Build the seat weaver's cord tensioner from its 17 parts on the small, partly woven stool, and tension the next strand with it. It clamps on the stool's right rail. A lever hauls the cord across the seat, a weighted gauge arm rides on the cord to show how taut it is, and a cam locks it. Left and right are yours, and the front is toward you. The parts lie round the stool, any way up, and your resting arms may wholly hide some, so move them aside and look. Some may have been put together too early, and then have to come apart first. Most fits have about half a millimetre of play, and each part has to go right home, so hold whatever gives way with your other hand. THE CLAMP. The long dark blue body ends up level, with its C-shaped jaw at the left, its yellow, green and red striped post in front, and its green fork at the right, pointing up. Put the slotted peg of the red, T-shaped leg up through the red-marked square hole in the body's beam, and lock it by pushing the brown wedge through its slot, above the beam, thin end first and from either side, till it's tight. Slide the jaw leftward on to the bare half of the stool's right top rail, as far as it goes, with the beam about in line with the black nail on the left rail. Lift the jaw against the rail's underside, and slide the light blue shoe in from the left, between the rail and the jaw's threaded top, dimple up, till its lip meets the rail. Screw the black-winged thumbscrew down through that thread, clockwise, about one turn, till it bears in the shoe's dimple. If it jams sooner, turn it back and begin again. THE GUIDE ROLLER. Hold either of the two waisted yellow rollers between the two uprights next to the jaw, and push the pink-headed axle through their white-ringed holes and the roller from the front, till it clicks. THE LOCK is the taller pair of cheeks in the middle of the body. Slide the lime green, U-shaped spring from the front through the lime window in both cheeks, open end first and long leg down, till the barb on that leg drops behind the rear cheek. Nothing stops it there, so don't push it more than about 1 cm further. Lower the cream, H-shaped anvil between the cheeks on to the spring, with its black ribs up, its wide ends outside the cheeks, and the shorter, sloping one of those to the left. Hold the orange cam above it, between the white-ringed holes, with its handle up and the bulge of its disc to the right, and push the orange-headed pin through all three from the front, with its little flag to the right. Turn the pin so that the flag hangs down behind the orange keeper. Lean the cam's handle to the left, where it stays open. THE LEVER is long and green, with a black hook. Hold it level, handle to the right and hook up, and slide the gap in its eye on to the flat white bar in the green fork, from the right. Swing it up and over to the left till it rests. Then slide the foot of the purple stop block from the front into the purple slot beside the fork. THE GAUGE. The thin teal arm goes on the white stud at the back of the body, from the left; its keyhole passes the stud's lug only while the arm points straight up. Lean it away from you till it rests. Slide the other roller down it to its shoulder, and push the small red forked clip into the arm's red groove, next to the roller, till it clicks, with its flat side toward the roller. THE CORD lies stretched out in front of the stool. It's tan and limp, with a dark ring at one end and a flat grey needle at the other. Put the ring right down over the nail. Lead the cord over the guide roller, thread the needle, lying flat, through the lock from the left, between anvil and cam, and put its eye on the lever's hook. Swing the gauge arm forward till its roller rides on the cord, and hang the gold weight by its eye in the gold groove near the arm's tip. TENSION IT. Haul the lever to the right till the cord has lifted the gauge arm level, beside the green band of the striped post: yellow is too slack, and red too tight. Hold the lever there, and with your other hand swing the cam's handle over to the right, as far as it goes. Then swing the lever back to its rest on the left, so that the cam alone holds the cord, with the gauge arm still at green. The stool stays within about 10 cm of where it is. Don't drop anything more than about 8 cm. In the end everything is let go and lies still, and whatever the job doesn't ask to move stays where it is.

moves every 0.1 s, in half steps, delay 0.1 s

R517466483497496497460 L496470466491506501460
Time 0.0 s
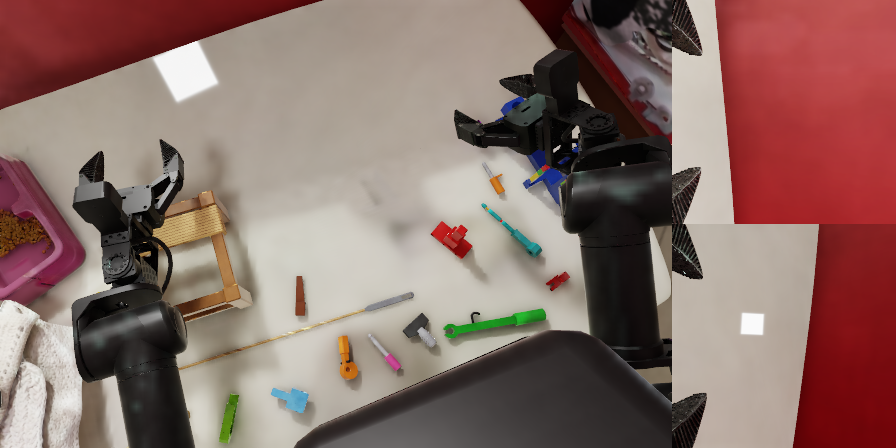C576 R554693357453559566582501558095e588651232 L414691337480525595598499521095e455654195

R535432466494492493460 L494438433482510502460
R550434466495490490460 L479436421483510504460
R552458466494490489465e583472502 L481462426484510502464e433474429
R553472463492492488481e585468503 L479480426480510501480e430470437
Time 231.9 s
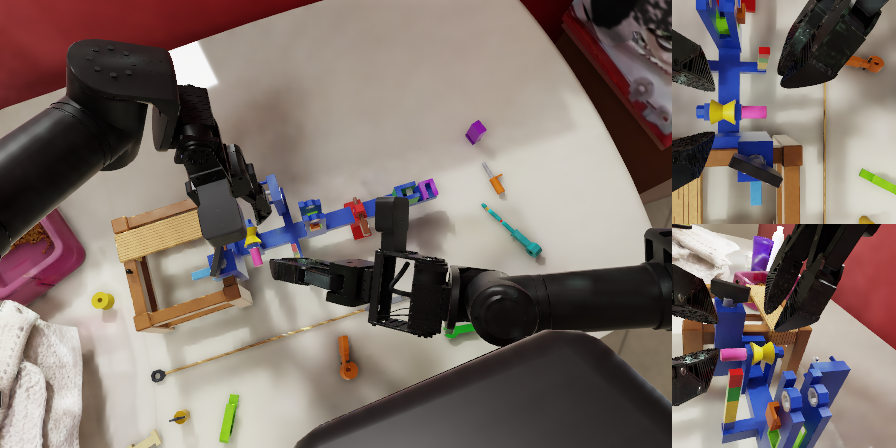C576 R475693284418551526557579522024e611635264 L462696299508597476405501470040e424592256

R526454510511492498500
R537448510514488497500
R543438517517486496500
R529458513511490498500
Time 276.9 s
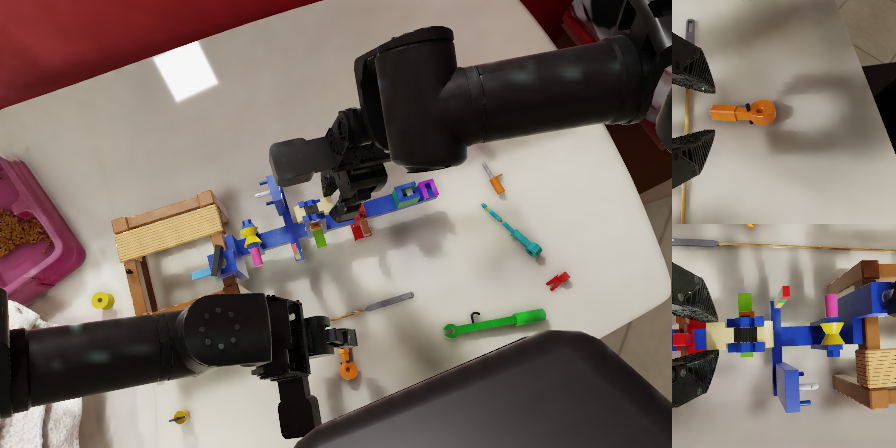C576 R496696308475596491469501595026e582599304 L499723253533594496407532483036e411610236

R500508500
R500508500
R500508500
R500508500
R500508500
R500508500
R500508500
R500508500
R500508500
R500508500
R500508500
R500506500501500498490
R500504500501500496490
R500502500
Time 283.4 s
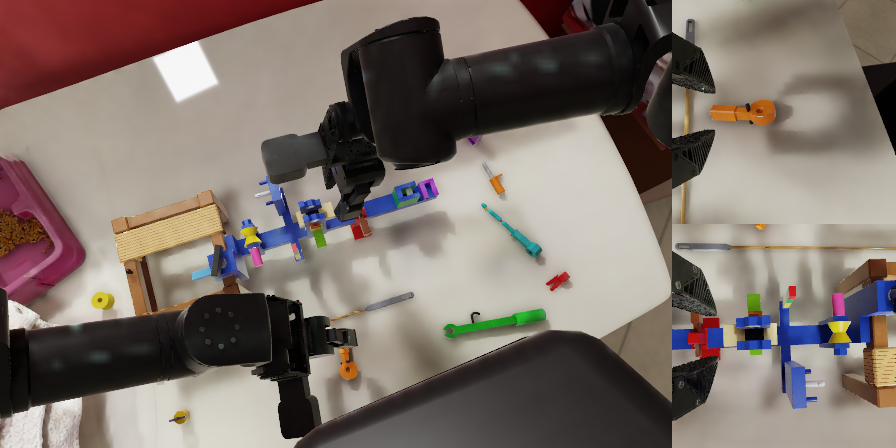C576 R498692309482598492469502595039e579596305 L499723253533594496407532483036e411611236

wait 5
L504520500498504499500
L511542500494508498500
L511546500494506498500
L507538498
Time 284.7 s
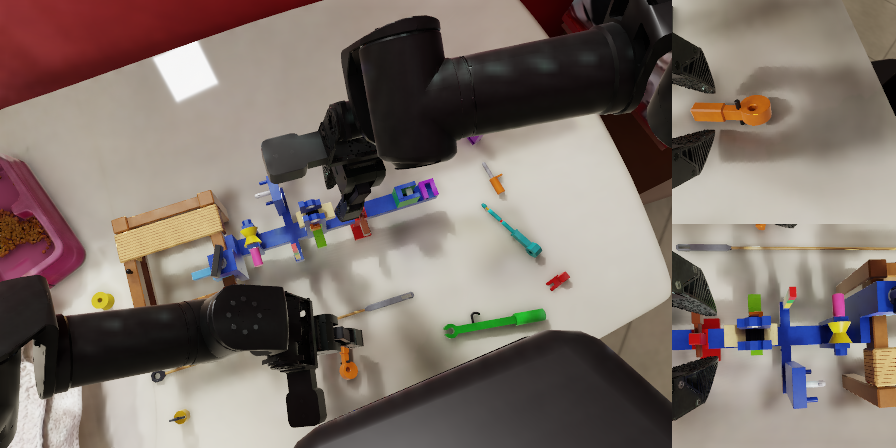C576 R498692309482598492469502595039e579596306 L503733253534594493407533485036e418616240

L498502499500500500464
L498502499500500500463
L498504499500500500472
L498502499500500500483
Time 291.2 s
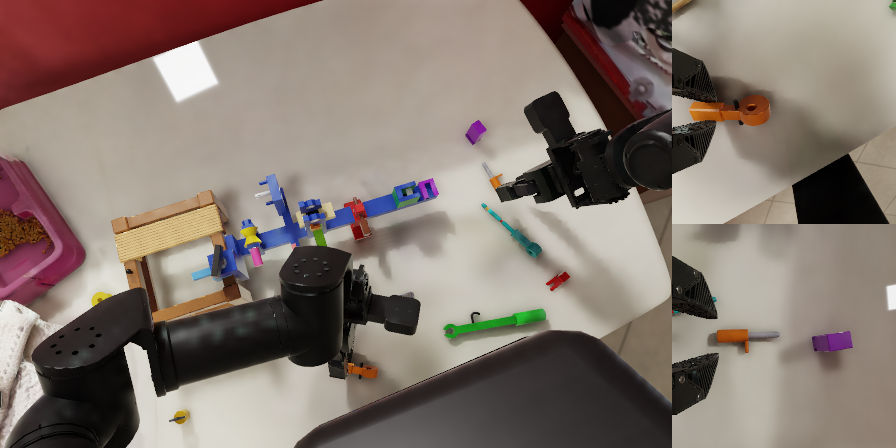C576 R580725326485596523589503546033e632599274 L503733243509587452478454414018e437634238

L501502496
L501502496
L501502496
L501502496
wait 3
L502500501500500500515
L502500501500500500515
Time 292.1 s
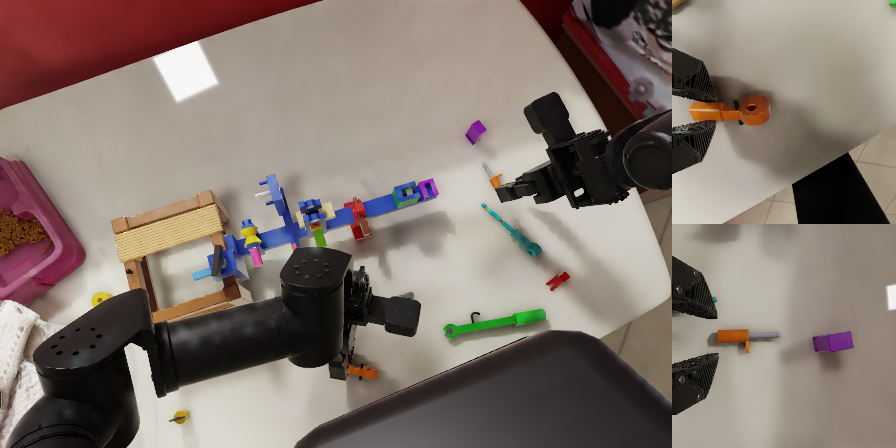C576 R580725326485596523589503546033e632599274 L503733242509587451478454414018e437634238

L500500500500500500513
L499502502503500499506
L499504504
L497502503
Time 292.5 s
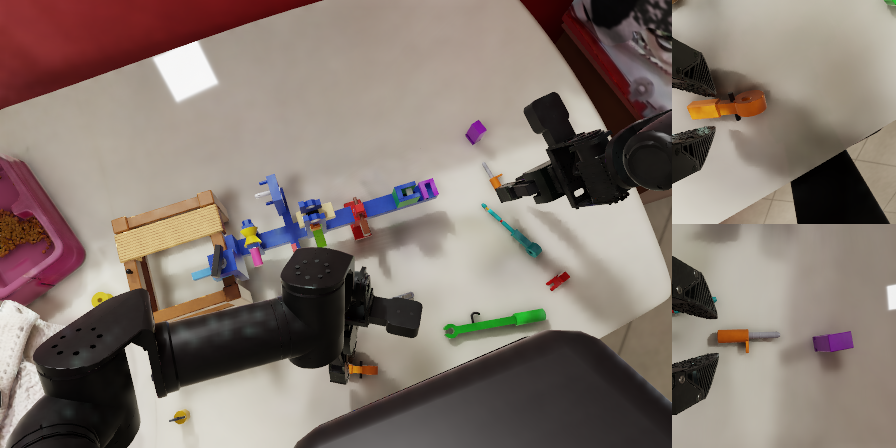C576 R580725326485596523589503546033e632599274 L503733242509587451477454414030e437634238

L497502503
L497502503
L495486513
L494468521
L493444529
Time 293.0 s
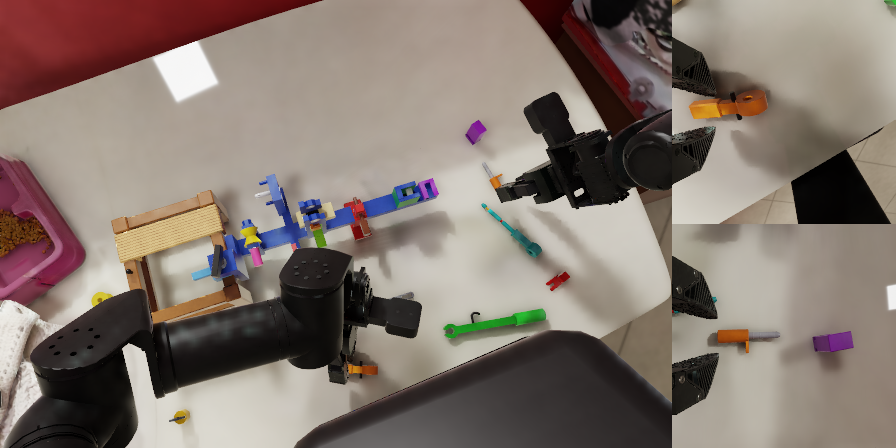C576 R580725326485596523589503546033e632599274 L503732242509587451477454414030e436633238

L494432532
L495456524
L499484513
L497496501
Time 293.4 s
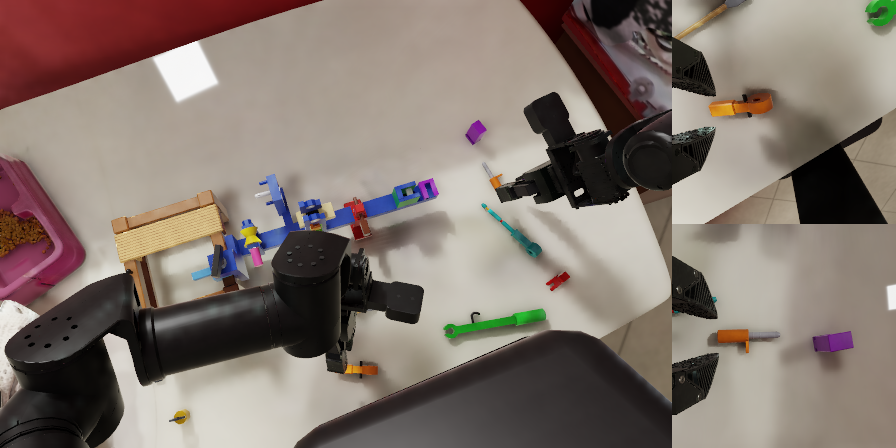C576 R580725326485596523589503546033e632599274 L502723247510587452477455414031e434630241

L497496501
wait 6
L496486500505494487500
L491470501510488474500
L482480495510482468500
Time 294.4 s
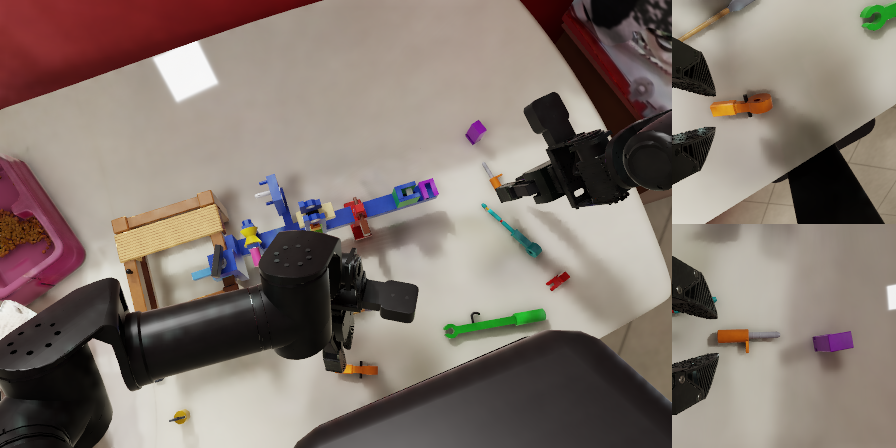C576 R580725326485596523589503546033e632599274 L501719248519588456477460411031e427629235

L487492491511482466500
L482502485511482466500
L482504485511484466500
L479508483510484468500
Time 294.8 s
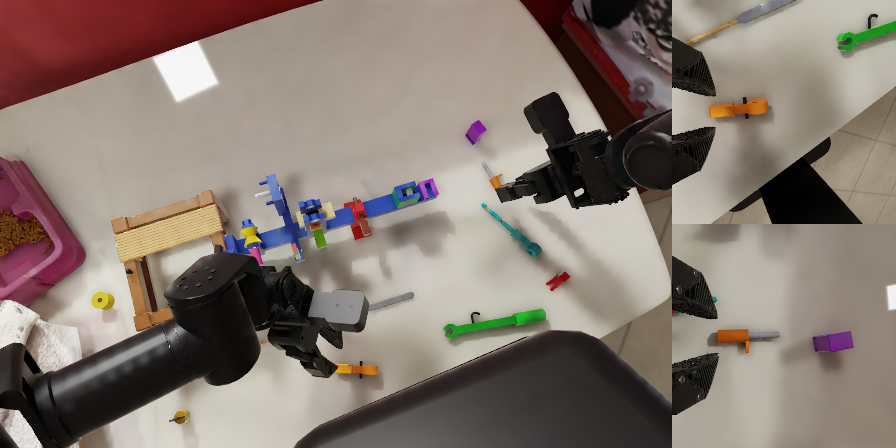C576 R580725326485596523589503546033e632599274 L498718247546583468479475406031e412626218

L478508485512482468500
L476510484510482468500
L475512482510482468500
L476516484510482469500
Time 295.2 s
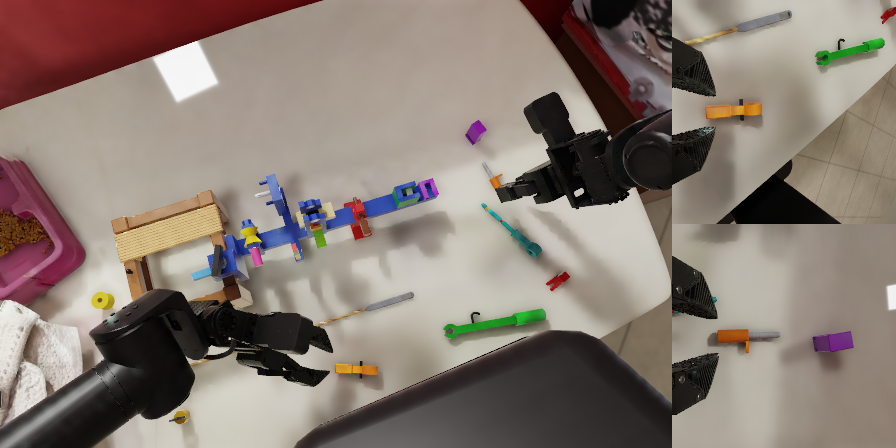C576 R580725326485596523589503546033e632599274 L496718246566573481485487402031e406623204

L479518481509484471500
L486516486505490482500
L494518487502494490500
L506512496502494488500
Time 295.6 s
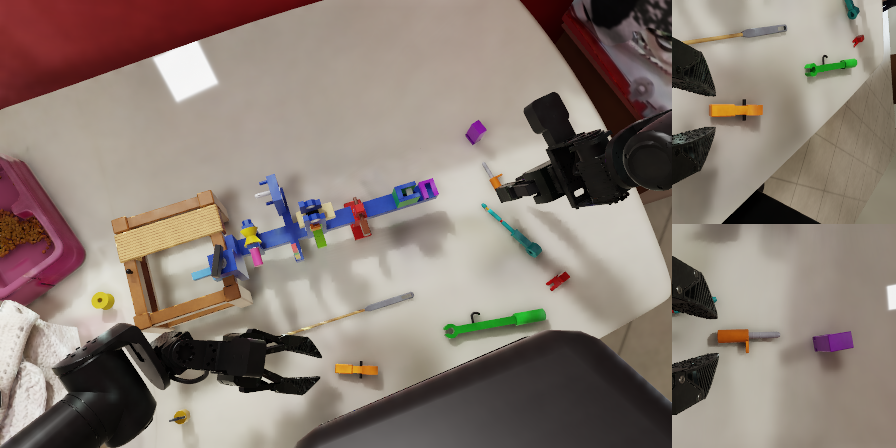C576 R580725326485596523589503546033e632599274 L492721244579561492493496400031e405623197

L509516493502494488500
L507518492504494489500
L508516490504494489500
L505512491501496492500
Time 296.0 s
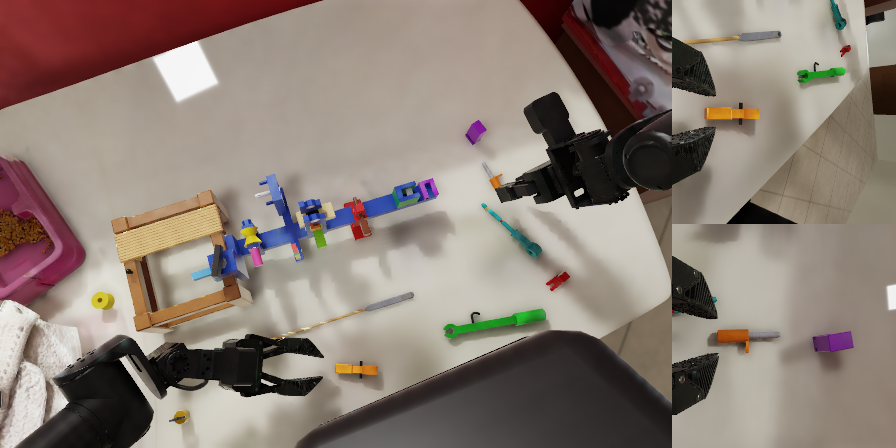C576 R580725326485596523589503546033e632599274 L493723243584554497497500400031e407626197

L504506495
L505502498
L505500498
L503500497
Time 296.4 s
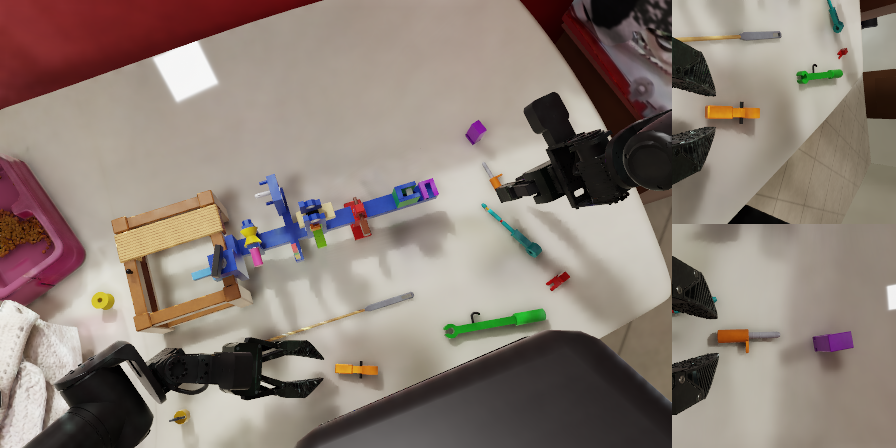C576 R580725326485596523589503546033e632599274 L493724243585553498498499400031e409628197

hold
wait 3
L513524501501502503500
L525546501502502505500
L533546498500502504500
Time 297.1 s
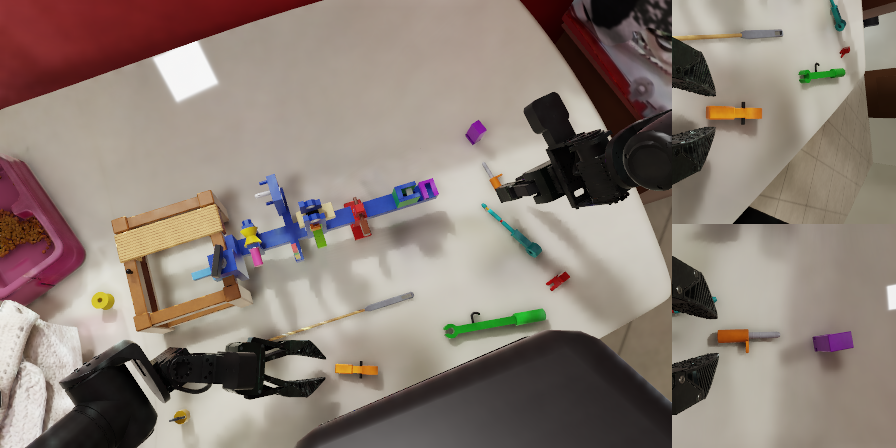C576 R580725326485596523589503546033e632599274 L495727243584554498497500400031e410629198

L528542494
L525530497
L526522495
L516512498
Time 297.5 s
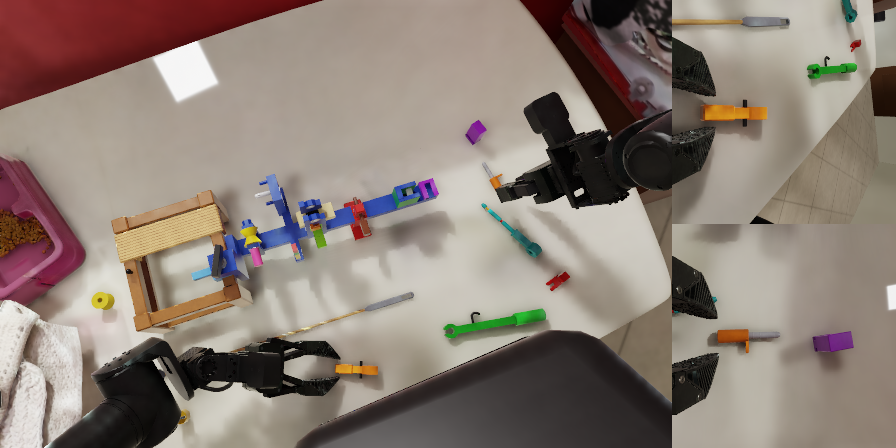C576 R580725326485596523589503546033e632599274 L502734243584555497497500400031e415634201

L506506496
L499504497499500502469
L499502497499500502469
L498502499499500502478
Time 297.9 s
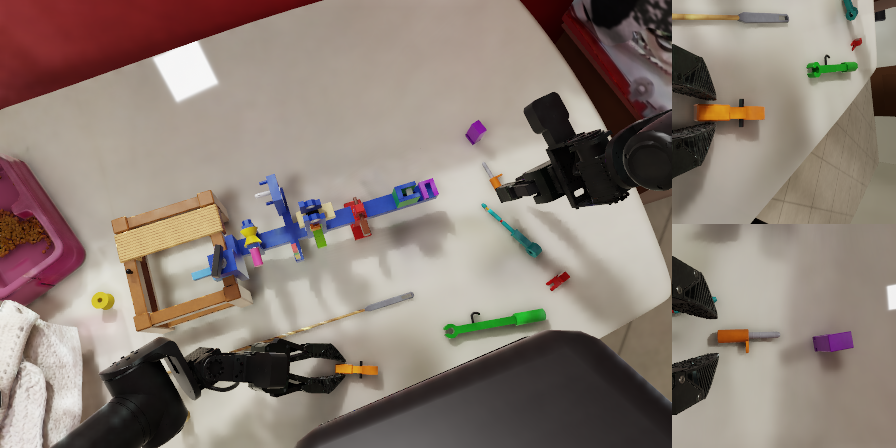C576 R580725326485596523589503546033e632599274 L503735242583555497497500400016e416635201

L496502499499500502485
L496502499499500502485
L496502499499500502485
L496482500
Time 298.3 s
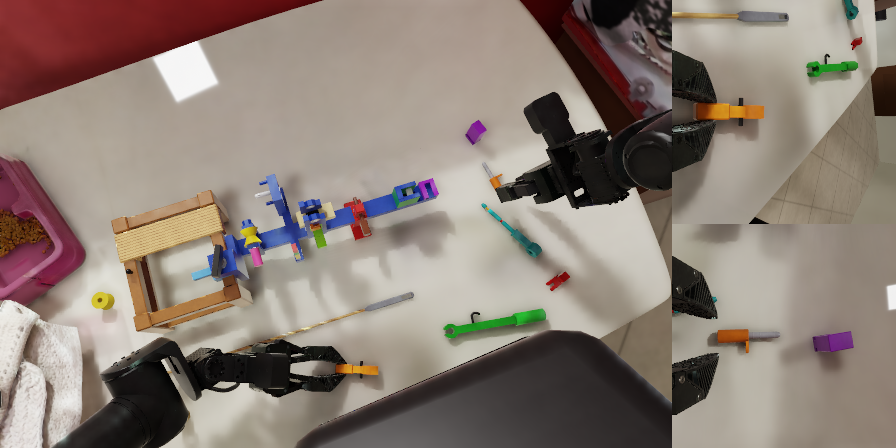C576 R580725326485596523589503546033e632599274 L503735242583555497497500400016e415635201

L496462500
L501446503
L507444505
L505464504
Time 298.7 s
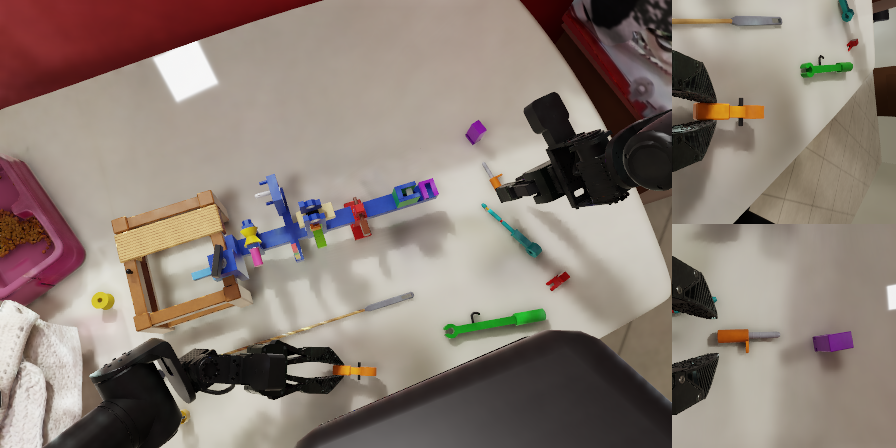C576 R580725326485596523589503546033e632599274 L502727242582556497497499400016e411631199

L505484504
L504494501
L504494501
L504494501
L503496503
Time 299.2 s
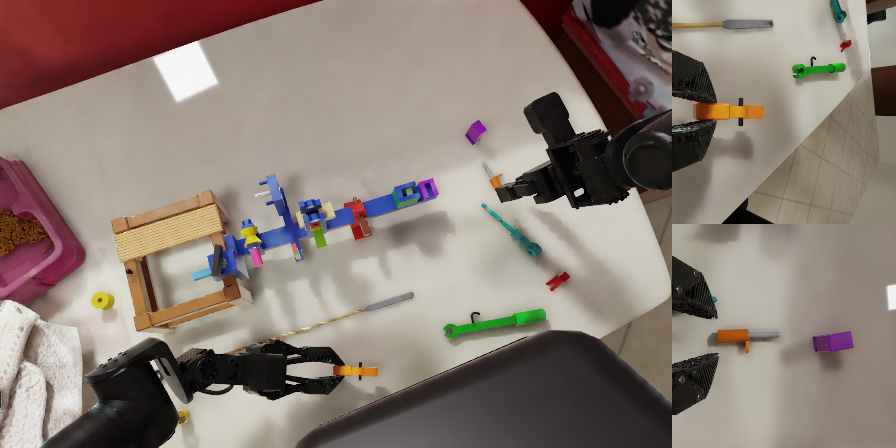C576 R580725326485596523589503546033e632599274 L502726242583556497497499400016e410629198

L501498503
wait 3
R500510500512500507500
R500522500523502513500
R509534478523502513500
